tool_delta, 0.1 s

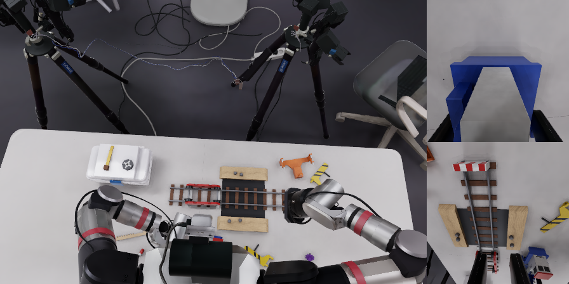R 255 1163 204, -24 97 8, -7 7 -100, 23. L -119 1316 103, 0 100 0, 20 0 98, 76. Camera 1358, -1 93 37, 100 1 0

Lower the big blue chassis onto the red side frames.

R500500500500500500501 L499500482500500500459
